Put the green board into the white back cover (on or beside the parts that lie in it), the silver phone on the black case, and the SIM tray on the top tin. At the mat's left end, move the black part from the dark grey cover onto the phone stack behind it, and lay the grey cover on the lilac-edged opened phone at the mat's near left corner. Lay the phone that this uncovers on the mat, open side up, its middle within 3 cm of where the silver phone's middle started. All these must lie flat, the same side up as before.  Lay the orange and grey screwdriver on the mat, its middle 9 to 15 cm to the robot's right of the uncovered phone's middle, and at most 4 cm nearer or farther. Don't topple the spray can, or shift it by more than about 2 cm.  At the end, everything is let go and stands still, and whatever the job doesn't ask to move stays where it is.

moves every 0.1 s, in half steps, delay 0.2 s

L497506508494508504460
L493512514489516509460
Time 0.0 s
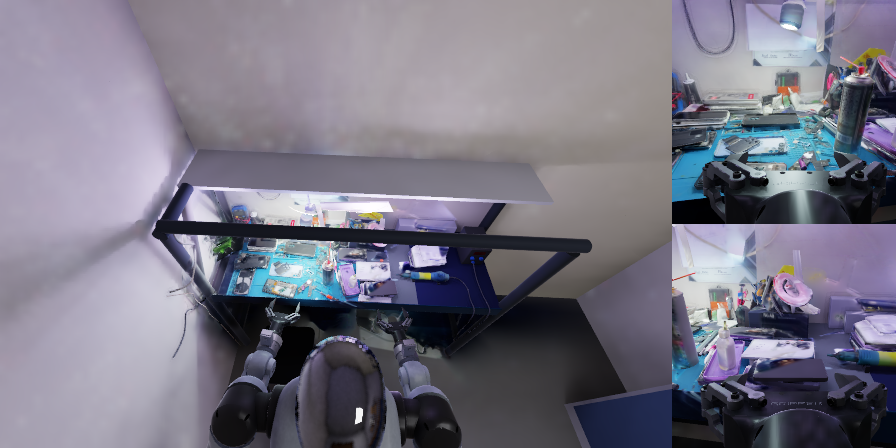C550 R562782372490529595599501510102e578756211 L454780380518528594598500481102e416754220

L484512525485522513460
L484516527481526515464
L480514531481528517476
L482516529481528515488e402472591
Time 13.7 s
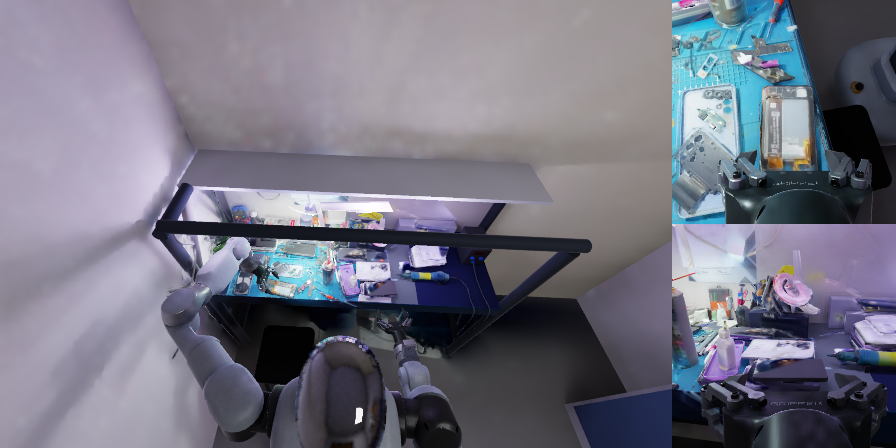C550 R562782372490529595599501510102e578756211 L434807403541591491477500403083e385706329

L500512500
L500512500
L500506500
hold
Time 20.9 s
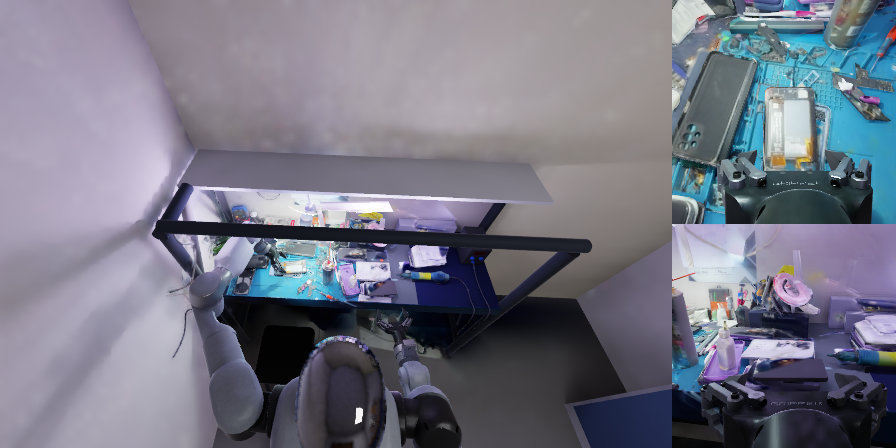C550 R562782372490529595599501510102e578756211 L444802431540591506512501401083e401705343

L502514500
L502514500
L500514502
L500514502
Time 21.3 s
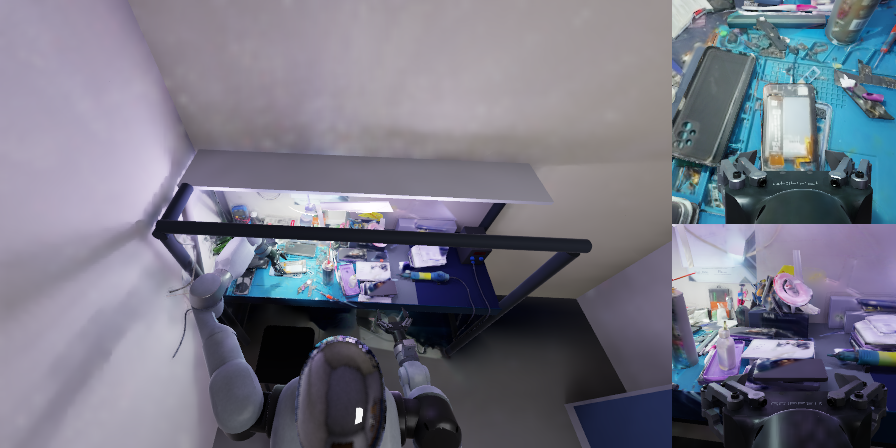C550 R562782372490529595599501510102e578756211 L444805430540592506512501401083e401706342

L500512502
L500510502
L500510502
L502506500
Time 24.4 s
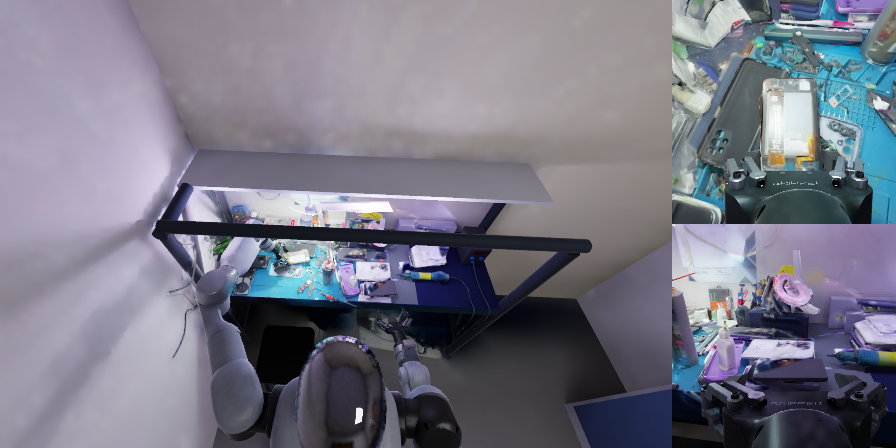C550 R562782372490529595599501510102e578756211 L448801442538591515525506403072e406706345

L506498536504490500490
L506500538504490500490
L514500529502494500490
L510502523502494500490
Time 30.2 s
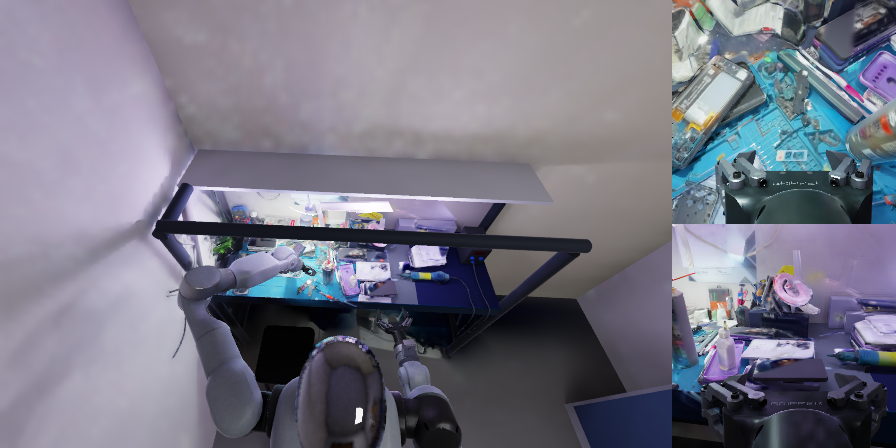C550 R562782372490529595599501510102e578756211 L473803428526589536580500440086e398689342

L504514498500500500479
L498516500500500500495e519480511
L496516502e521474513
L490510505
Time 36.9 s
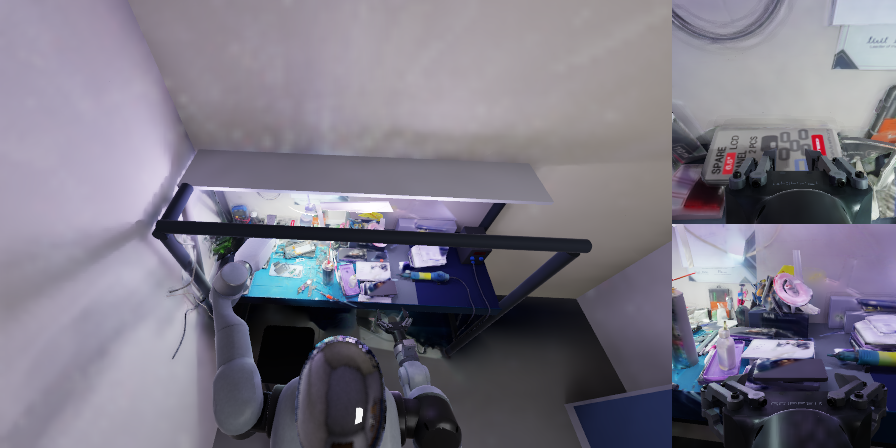C550 R562782372490529595599501510102e578756211 L433789493505563578600500493035e416702351

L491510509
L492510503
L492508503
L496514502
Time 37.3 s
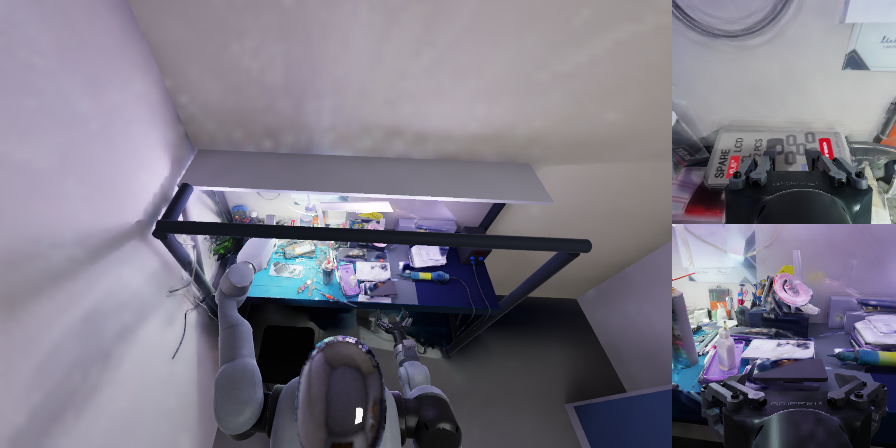C550 R562782372490529595599501510102e578756211 L431790495504561579600500495035e419705352

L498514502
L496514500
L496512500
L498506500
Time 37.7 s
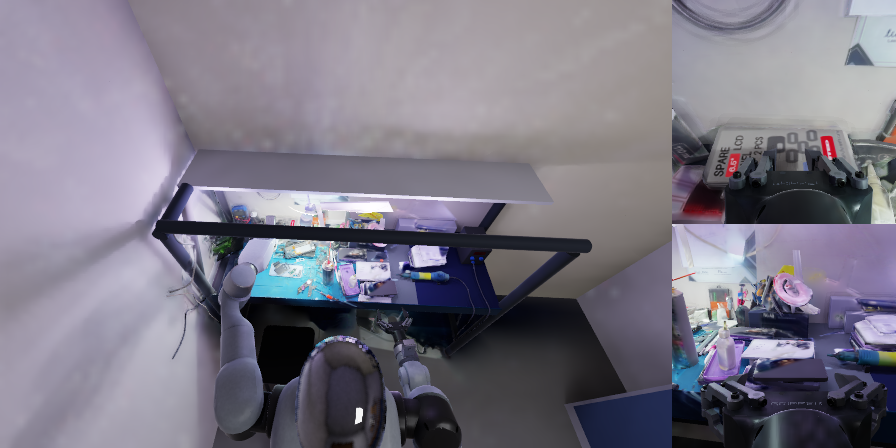C550 R562782372490529595599501510102e578756211 L431792495504561579600500495035e421707352

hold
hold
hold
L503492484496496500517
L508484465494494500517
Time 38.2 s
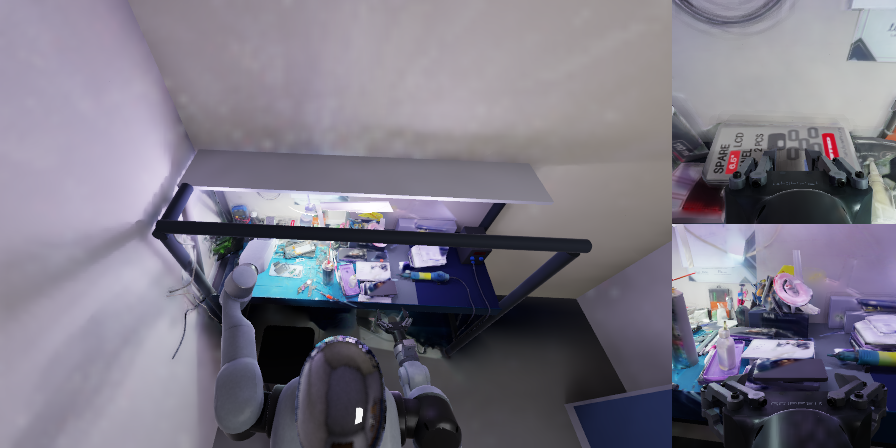C550 R562782372490529595599501510102e578756211 L431794495504561579600500495035e422708352

L531486448492494499512
L550500437490496497500
L562510432488496497500
L552508434490494499500
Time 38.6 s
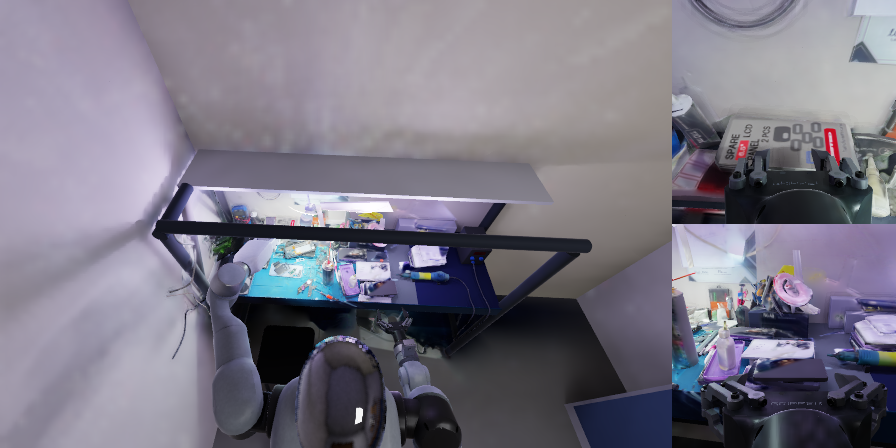C550 R562782372490529595599501510102e578756211 L431791488499564577600500501052e413701350

L552508436490496499500e473494486
L550508435488494499500e475500488
L546508435490494499500
L550510435490494499500
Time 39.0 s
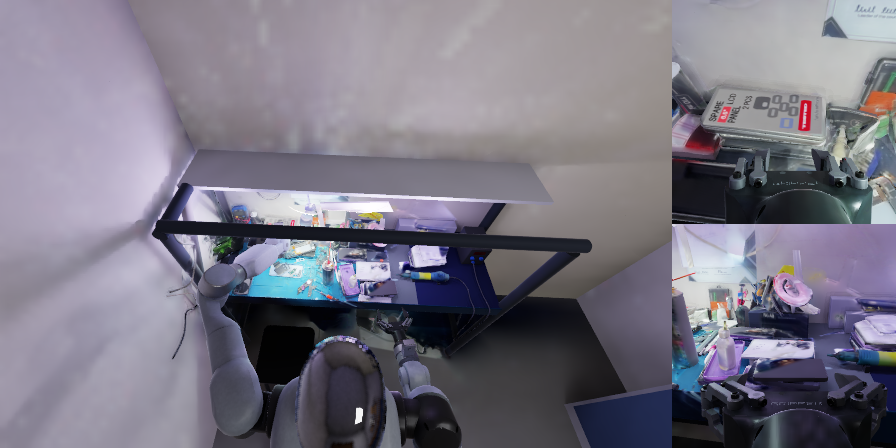C550 R562782372490529595599501510102e578756211 L440792476495570571600500507052e407697347

L544508437490494499500
L546504439490494499500
L542504437490494499500
L542504443490494499500
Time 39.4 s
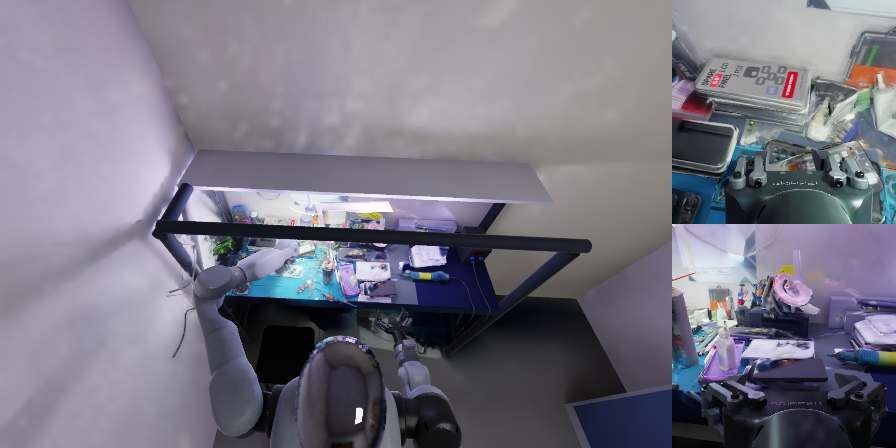C550 R562782372490529595599501510102e578756211 L448794463492575566599500513052e404697346

L526504464494496500500e496512496
L522504472496498500500e496516496
L518510467496496500500
L518506471496498500500
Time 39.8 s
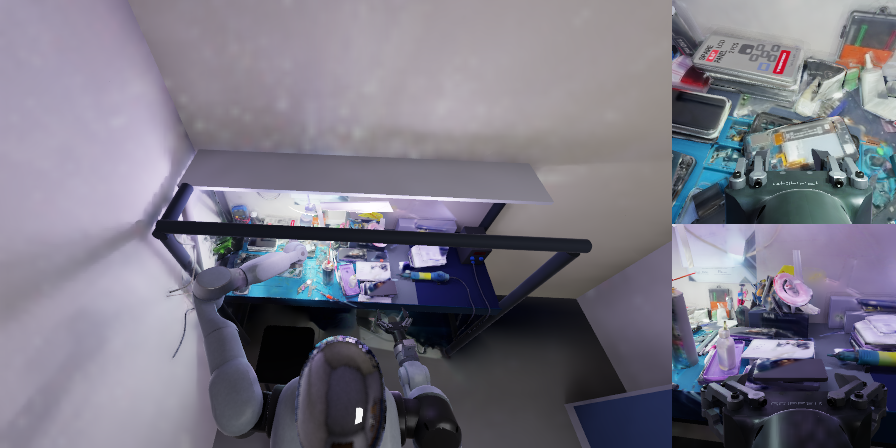C550 R562782372490529595599501510102e578756211 L454795453489579561599500517052e404697346

L517508477
L513508481498498500500
L507508486
L507508490
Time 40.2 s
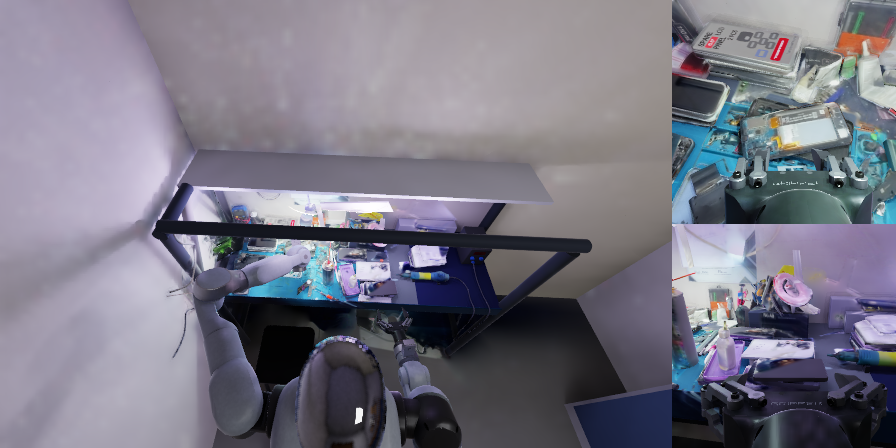C550 R562782372490529595599501510102e578756211 L457796448488580559598500519052e404698345

L505510490
L505512490
L503512490
L503512490
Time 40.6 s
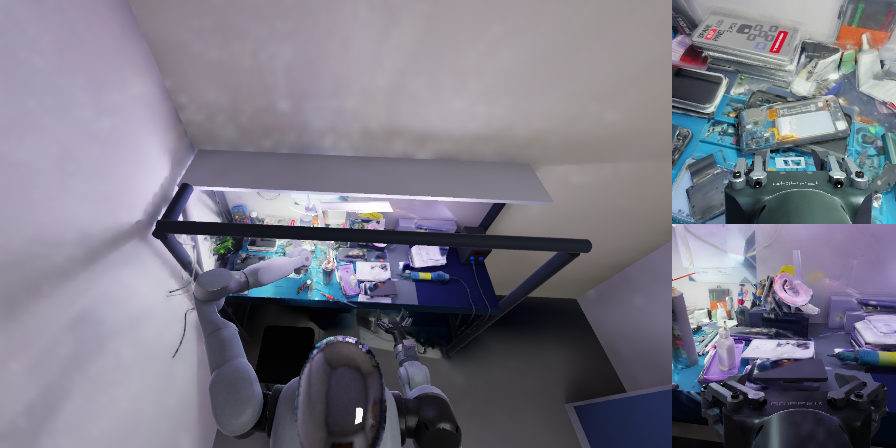C550 R562782372490529595599501510102e578756211 L458798446488580559598500520052e404699346

L501514490
L500508494
L500504498
hold
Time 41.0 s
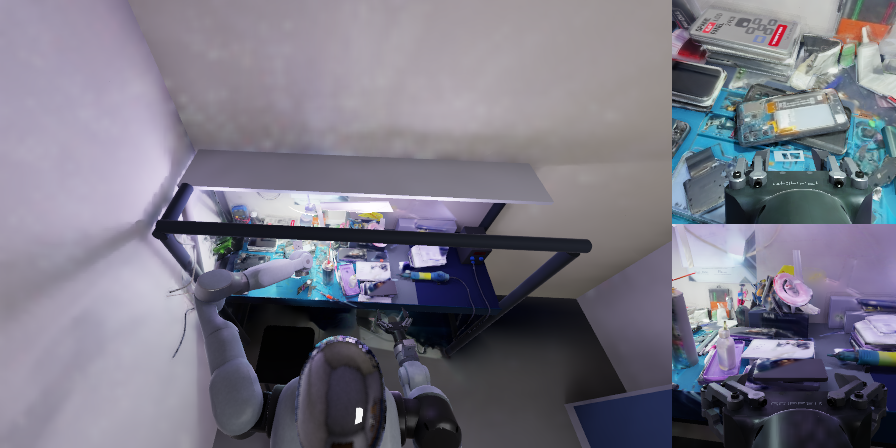C550 R562782372490529595599501510102e578756211 L459800445488580559598500520052e404700345

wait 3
L498506500506502502500
L496512502512502503500
L498518496510502501500
L500516498510502501500
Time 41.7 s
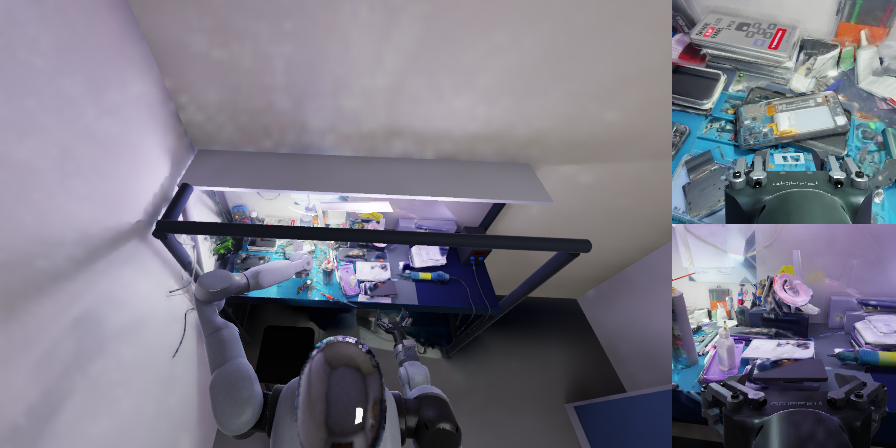C550 R562782372490529595599501510102e578756211 L459799446488579561598500519052e404700345

L498512502514502503500
L500514498510502501500
L504518496
L502512500
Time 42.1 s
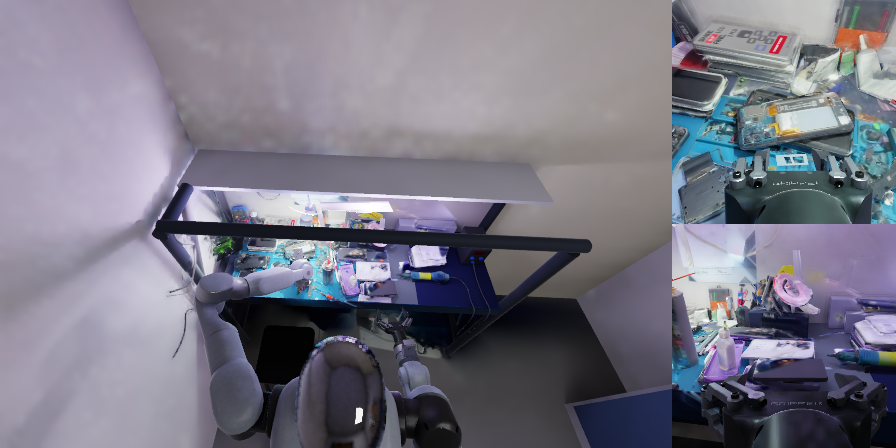C550 R562782372490529595599501510102e578756211 L458803446487572568598501518052e404703345

L500512500
L500512502
L500514502
L498512502
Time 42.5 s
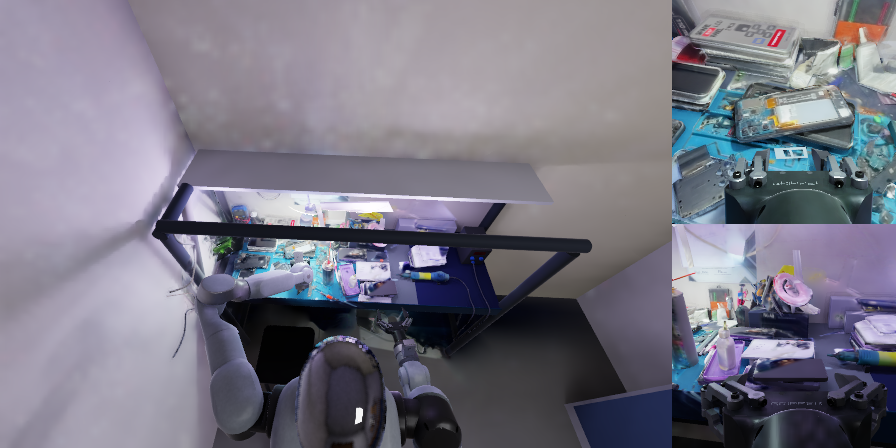C550 R562782372490529595599501510102e578756211 L458805445487571569598500518052e404705345

L498512500
L500510502
L500508500
Le498510496
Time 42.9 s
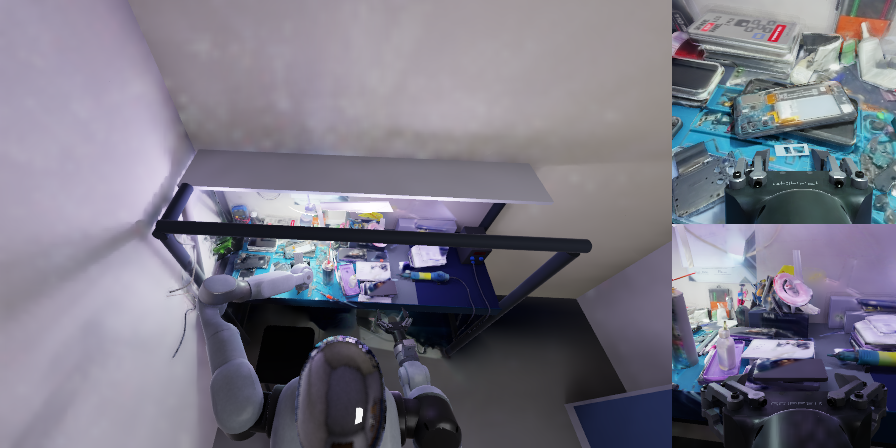C550 R562782372490529595599501510102e578756211 L458808445487571569598500518052e405706345

L500500500
hold
L500498498
hold
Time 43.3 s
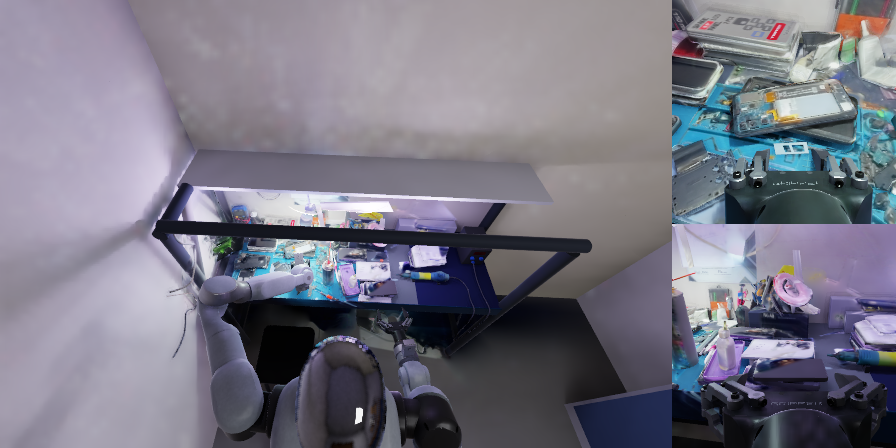C550 R562782372490529595599501510102e578756211 L458808445487571569598500518052e405707344

L498498502
L498498506
L498498506
L498498504
L498498504
L498498504
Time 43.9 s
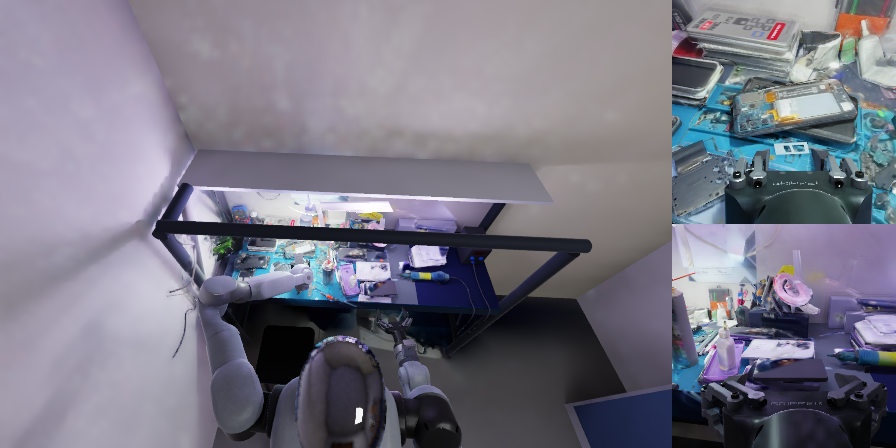C550 R562782372490529595599501510102e578756211 L458808445487571569598500518052e404707344

L498498504
L498498504
L498498504
L498498504
L498498504500500500486
L498498504500500500486
L496498504500498500490
L494498504
L494498502
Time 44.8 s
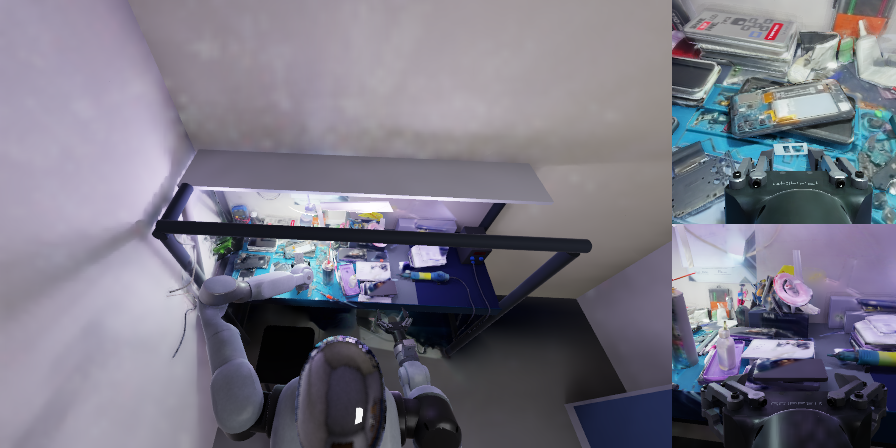C550 R562782372490529595599501510102e578756211 L459808446488571569599500517041e405707344

L494498502
L504498498496508500500
L511498491492518501500
L519498489490528501500
L527498488488534499500
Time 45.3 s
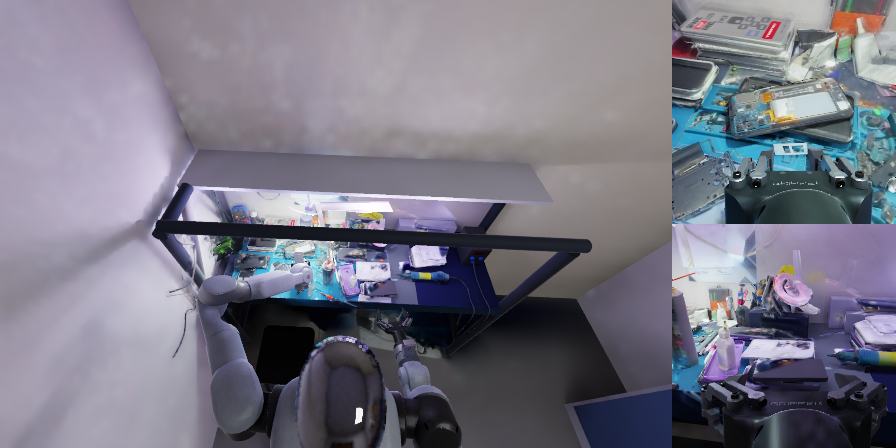C550 R562782372490529595599501510102e578756211 L459808445490573568599501513041e404706344

L523498490490536501500
L518498493492536501500
L512498493492536501500
L508498497492536503500
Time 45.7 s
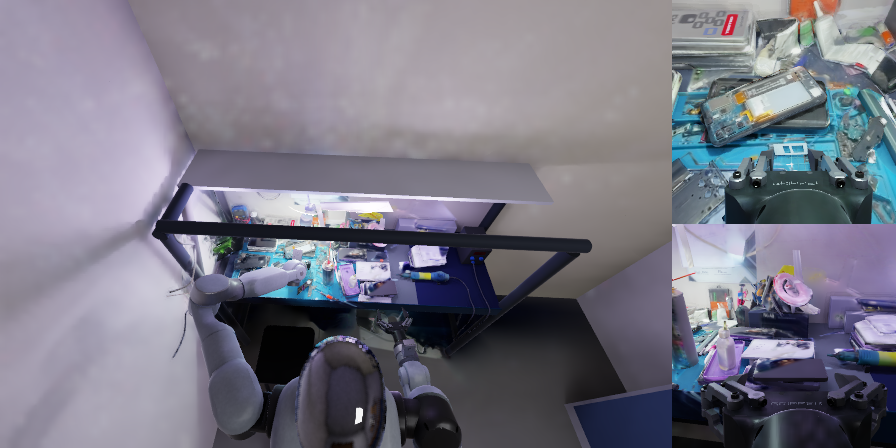C550 R562782372490529595599501510102e578756211 L465808443507578562599501488041e400702343

L506498498494536502500e490494493
L506498498496536502500e492496495
L504500496496534502500
L504498498496536502500
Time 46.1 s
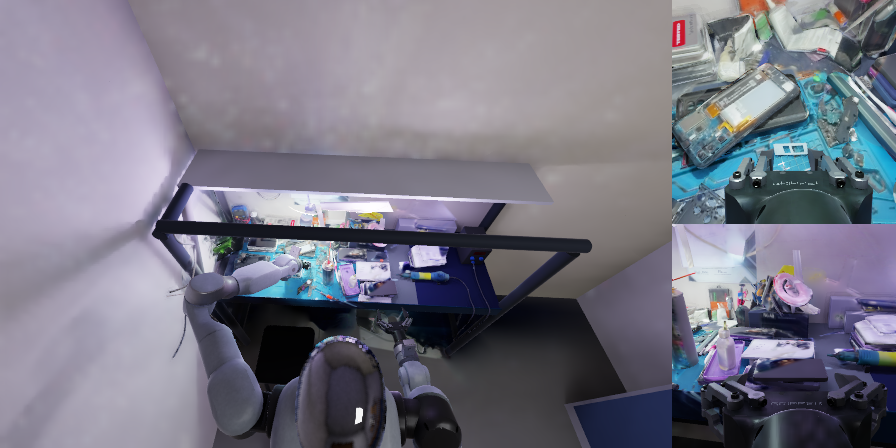C550 R562782372490529595599501510102e578756211 L468808441521581555593501464041e398699342

L504498498498538502500
L500498500498536504500
L500500498498536504500
L502498500498536502500
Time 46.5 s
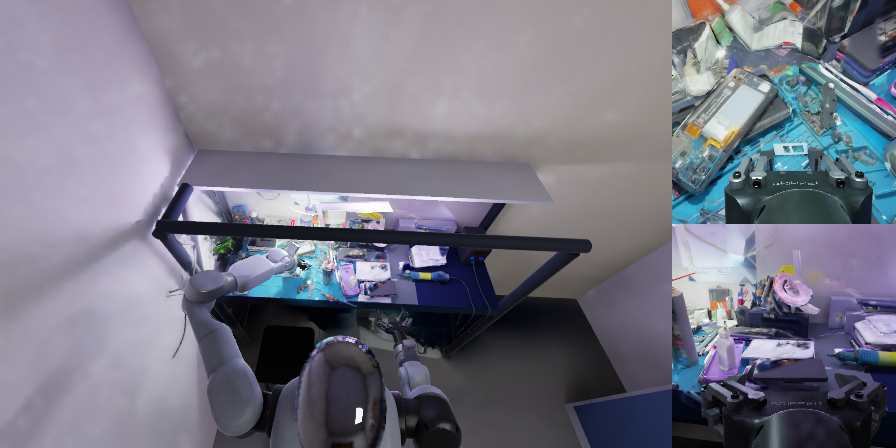C550 R562782372490529595599501510102e578756211 L470808439535583544578500437041e399696343

L496498500498536504500
L496498500498536504500
L498498500498536504500
L496498502500536504500
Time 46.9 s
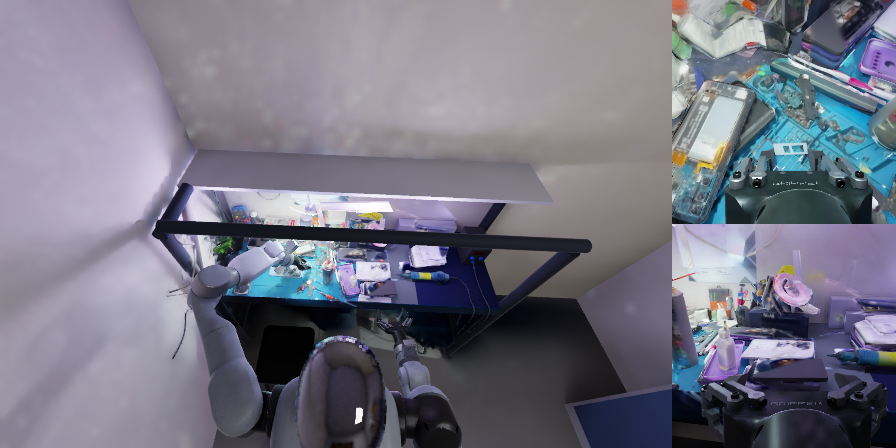C550 R562782372490529595599501510102e578756211 L471808437544584531557500418041e404694346

L496498504500536504500
L494502502498534504500
L494502502500534504500
L494502504500536504500
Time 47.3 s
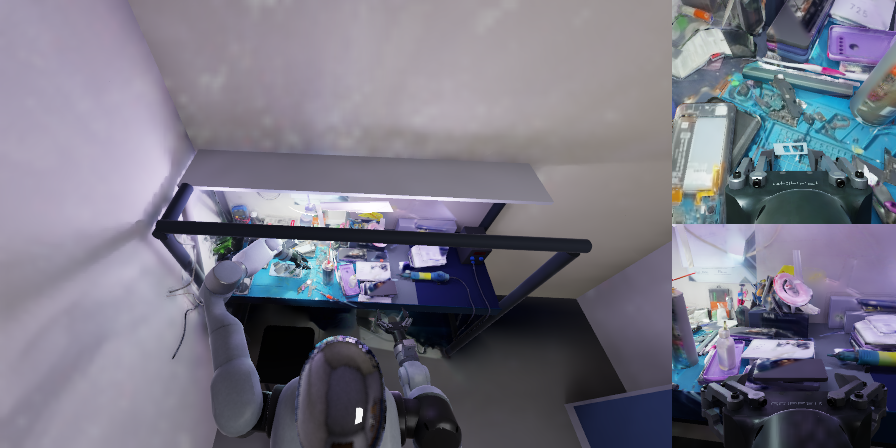C550 R562782372490529595599501510102e578756211 L472808436550585516531500405041e412696350

L496500504500536506500
L497500508502534506500e573554513
L493498510502518502500e542538505
L493498512
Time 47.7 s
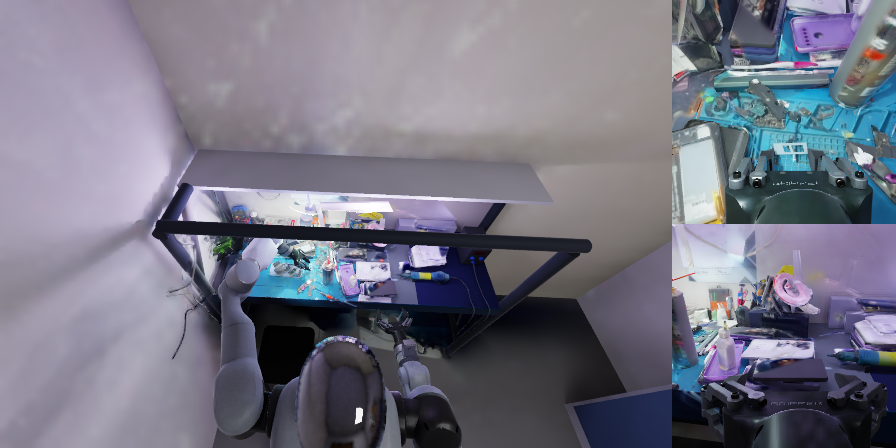C550 R562782372490529595599501510102e578756211 L473808434550587501503500400041e424702354

L492498507
hold
hold
hold
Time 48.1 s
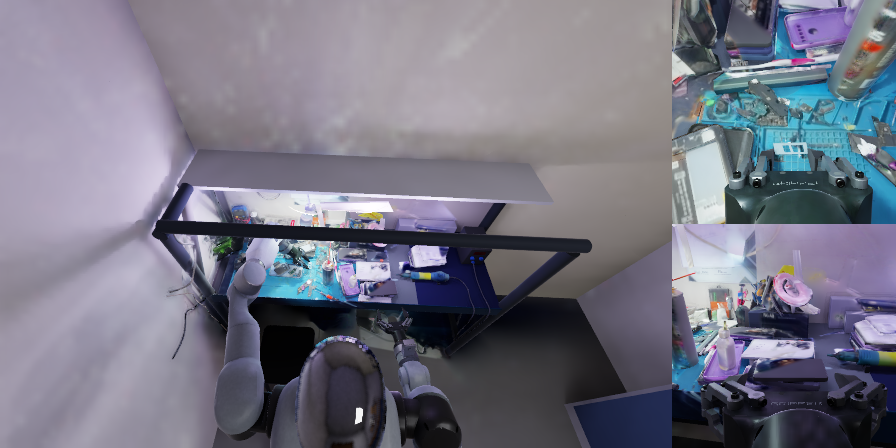C550 R562782372490529595599501510102e578756211 L472808435549587500499500400041e428706354

hold
L502502498500500500507
L502502500500500500507
L500492500500498500505
L498484502502494500500
L500482502506484496500
L504486494505476492500
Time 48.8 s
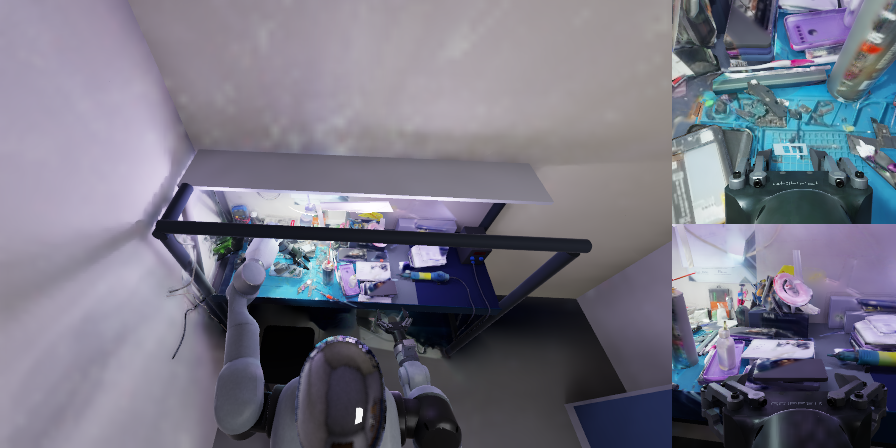C550 R562782372490529595599501510102e578756211 L472808435549587500500500400047e428705354

L511492483505472490500
L519494485507470490500
L519496483507470488500
L517498483507468488500
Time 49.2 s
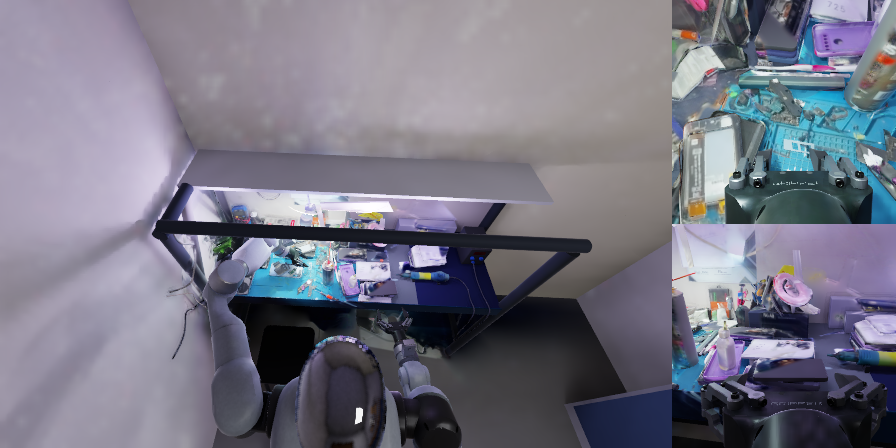C550 R562782372490529595599501510102e578756211 L470805438552584517521506403047e411696350

L513498487507468488500
L517496487507468488500
L513498487507466490500e451524461
L513500483507468490500e455530463
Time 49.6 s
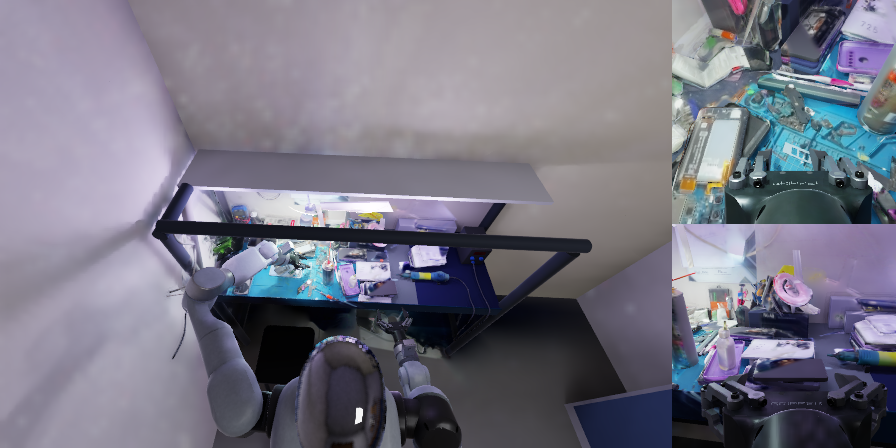C550 R562782372490529595599501510102e578756211 L471804438552578536546510412047e399695342

L515498487507468488500
L513498489507468488500
L511500489507468490500
L509500489507468490500
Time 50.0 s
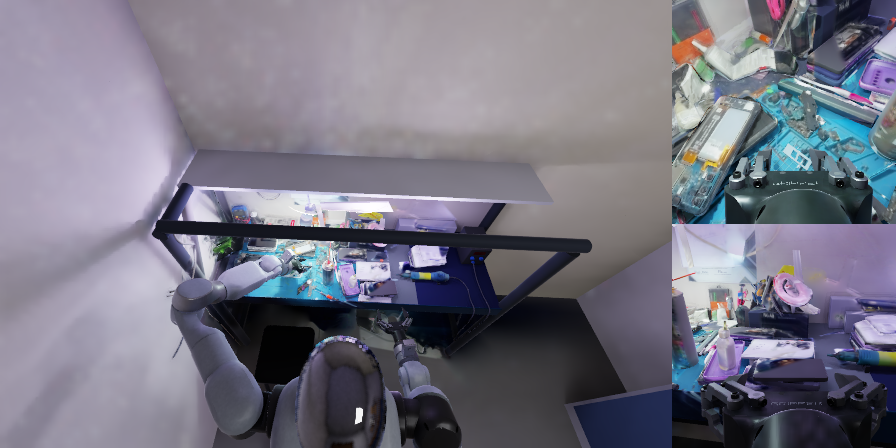C550 R562782372490529595599501510102e578756211 L472804437545571553568511428047e391700336

L511498491509468489500
L509500491509466489500
L509500491507466490500e501544490
L511500491507468490500e505546492
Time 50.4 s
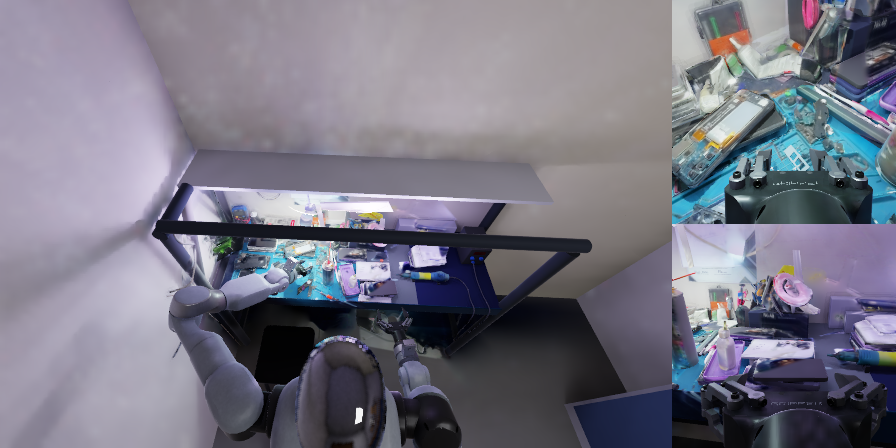C550 R562782372490529595599501510102e578756211 L471804437534564569585509448047e388705333

L510500495509466487500
L508502493509466487500
L508504493507466490500
L506506498507466490500
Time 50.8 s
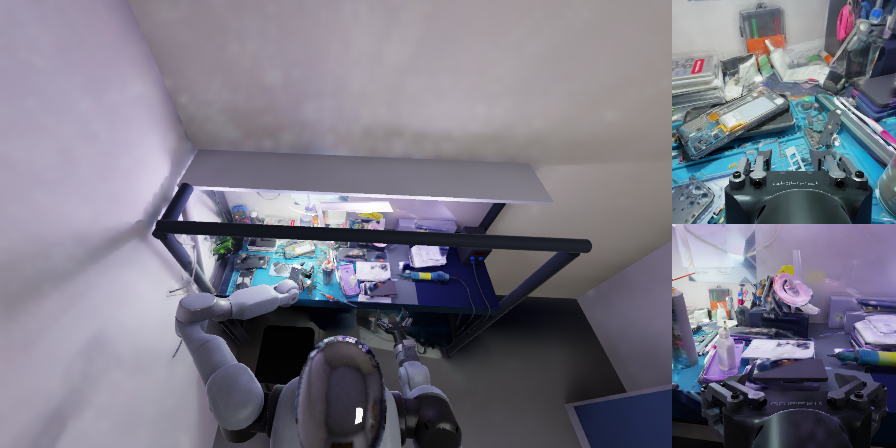C550 R562782372490529595599501510102e578756211 L471804437520557580596505473047e390714332

L508502497506482494500
hold
L494496502
L498496502
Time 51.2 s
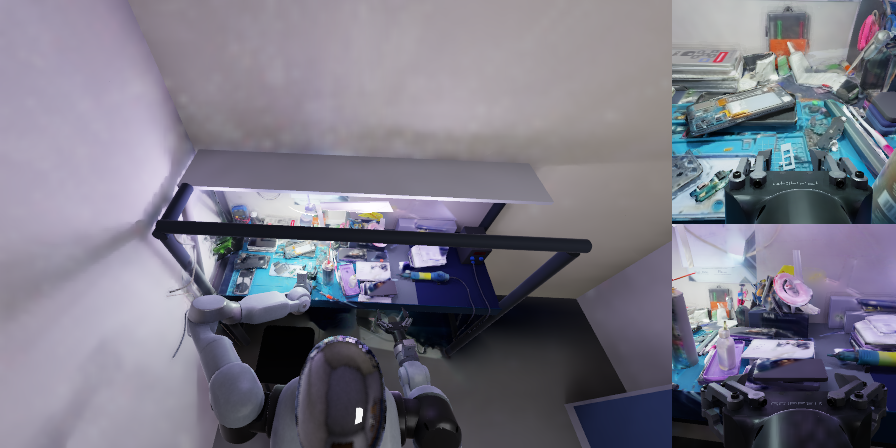C550 R562782372490529595599501510102e578756211 L473805436509553584599500490047e395720334

L498496502
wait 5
L500506504500498500478
L500510506500494500478
L500510504500496500484
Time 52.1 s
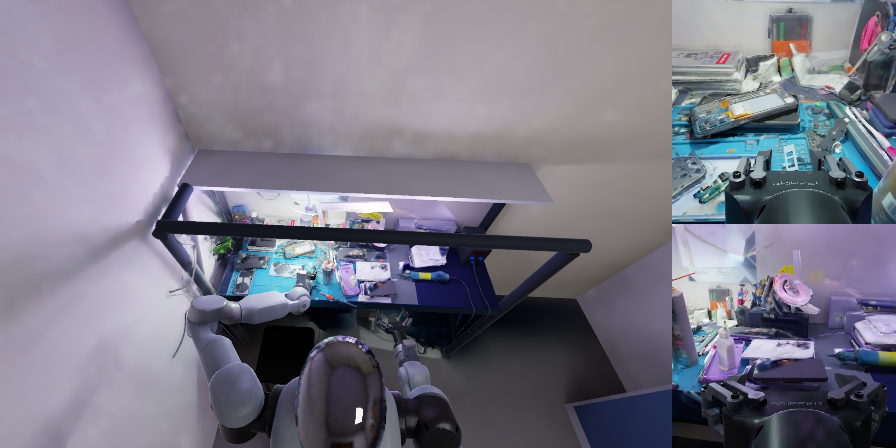C550 R562782372490529595599501510102e578756211 L472804437508552585600500491044e395720334

L500512504
L499514508
L500512506
L502508502
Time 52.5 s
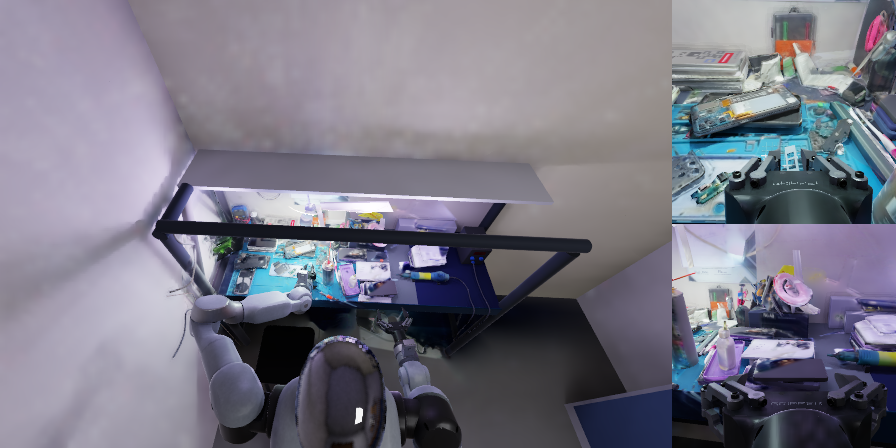C550 R562782372490529595599501510102e578756211 L472806438506552585600500493025e397721334

L500508500
L502510498
L502508498
L504508498
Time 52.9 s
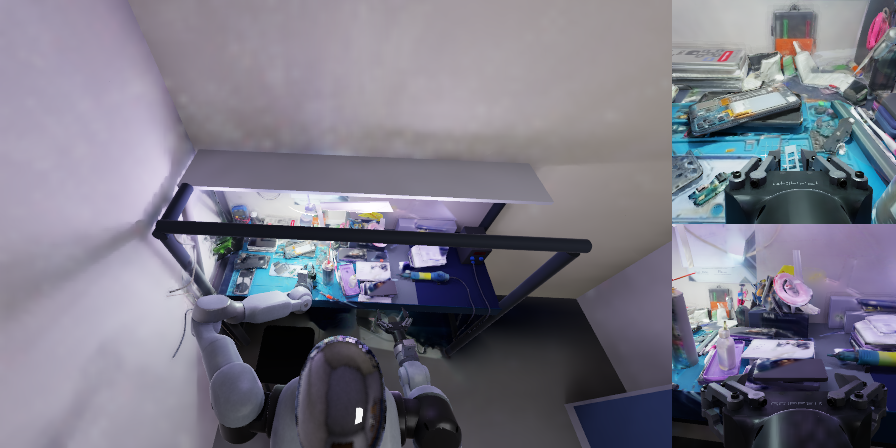C550 R562782372490529595599501510102e578756211 L472807439506552585600500493025e397722335

L502508498
L502510498
L502508498
L502508498
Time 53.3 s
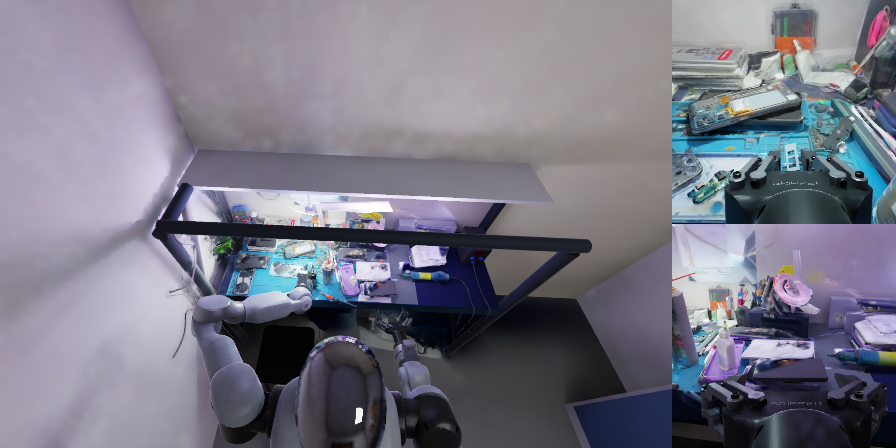C550 R562782372490529595599501510102e578756211 L472808439506552585600500493025e398722335

L502506498
L502506498
L502506498
L502506498
L502506498
L500506498
L500504496
L500500500
hold
L500498498
hold
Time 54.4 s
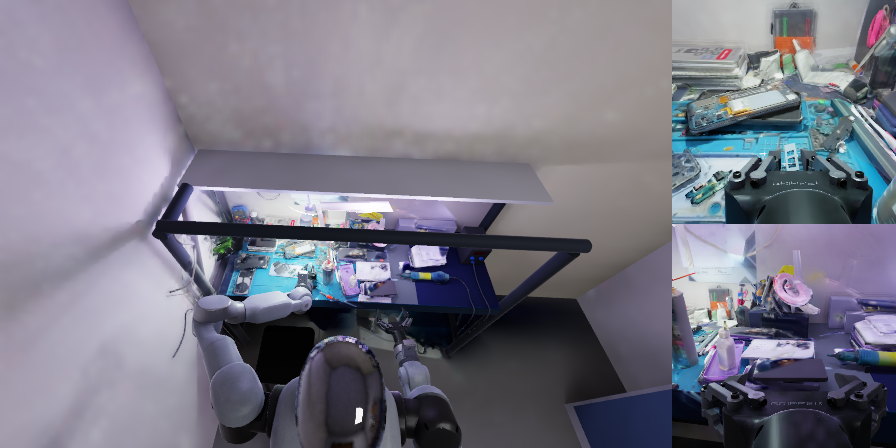C550 R562782372490529595599501510102e578756211 L472808439506552585600500493024e398722335

L500498500500500500486
L500500500500500500486
L498500500500500500490
hold
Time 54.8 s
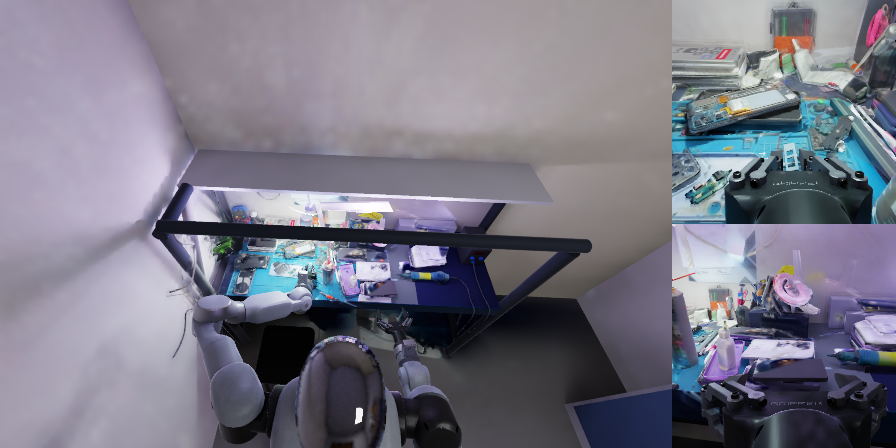C550 R562782372490529595599501510102e578756211 L472808439506552585600500492017e398722335

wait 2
L500494500500500500506
L500490500
L500480502
L502474502
